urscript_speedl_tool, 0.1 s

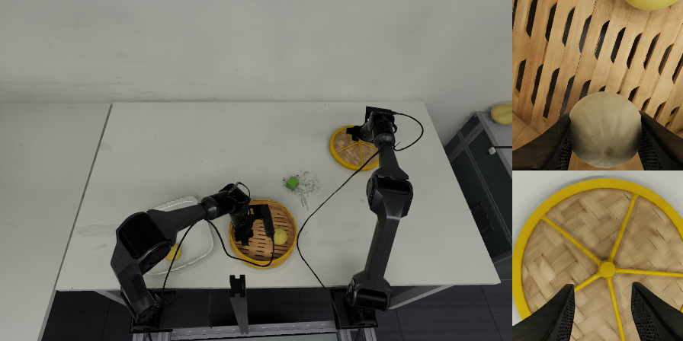R 407 891 714, 9 90 43, 98 -1 -18, 40. L -23 924 361, 9 100 0, 17 -2 -99, 43. Camera 987, 1 84 54, 100 -1 0

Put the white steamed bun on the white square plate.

speedl(in_tool([0.000, 0.000, 0.000, 0.00, 0.00, 0.00]), a=5) # right
rq_move(153) # right
speedl(in_tool([-0.143, -0.048, -0.093, 0.08, -0.01, -0.76]), a=5) # left
rq_move(158) # left
